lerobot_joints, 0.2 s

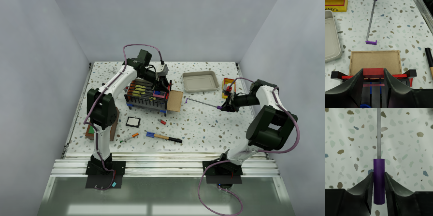R joints -25 97 73 -71 -48 -95, 304 -330 121, 25 69 -68, 93 -36 -2, 18. L joints -24 123 113 -53 67 60, 377 -22 201, -21 -91 -36, -97 22 0, 30. Camera -113 11 860, 49 0 -87, 0 -100 0
{"right_j1.pos": -24.7, "right_j2.pos": 97.2, "right_j3.pos": 73.3, "right_j4.pos": -70.9, "right_j5.pos": -48.1, "right_j6.pos": -95.1, "right_grip.pos": 21, "left_j1.pos": -23.9, "left_j2.pos": 122.6, "left_j3.pos": 112.8, "left_j4.pos": -52.6, "left_j5.pos": 67.2, "left_j6.pos": 60.4, "left_grip.pos": 35}

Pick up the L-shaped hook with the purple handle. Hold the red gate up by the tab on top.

{"right_j1.pos": -18.8, "right_j2.pos": 106.0, "right_j3.pos": 87.3, "right_j4.pos": -76.7, "right_j5.pos": -51.4, "right_j6.pos": -97.1, "right_grip.pos": 0, "left_j1.pos": -24.0, "left_j2.pos": 122.8, "left_j3.pos": 116.6, "left_j4.pos": -55.4, "left_j5.pos": 67.6, "left_j6.pos": 59.1, "left_grip.pos": 0}
